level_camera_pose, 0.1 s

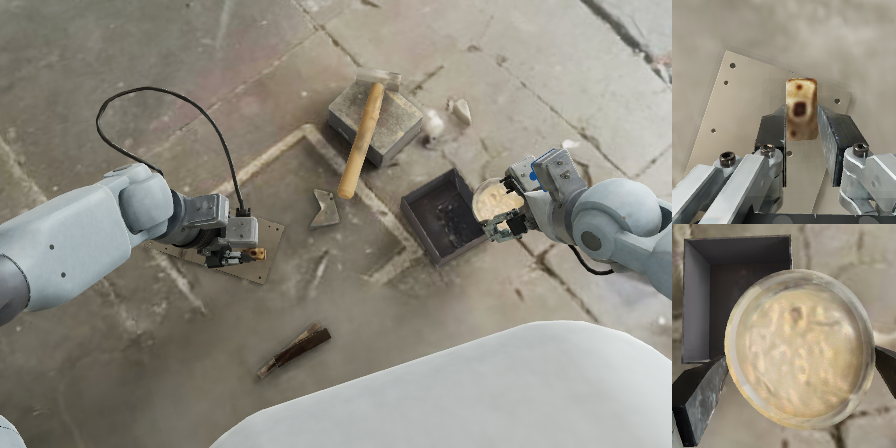R 265 1064 346, -21 92 34, 84 0 54, 90. L -142 1148 296, 41 91 1, 2 0 -100, 19. Camera 1195, 0 96 29, 100 0 0
R566766337479592534584500554090 L465787324541591501502500400019

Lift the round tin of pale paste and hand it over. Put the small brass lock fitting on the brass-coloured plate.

R557764337474591531578500563049 L462790329540592500500500400000
